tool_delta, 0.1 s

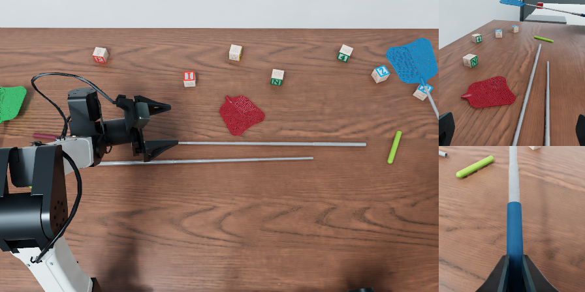R 541 795 183, -13 50 85, 96 -16 25, 11. L -125 762 390, 96 17 23, 23 0 -97, 90. Camera 893, -2 91 41, 100 2 0

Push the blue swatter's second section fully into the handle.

R458496495500493516489 L500500500500500500501
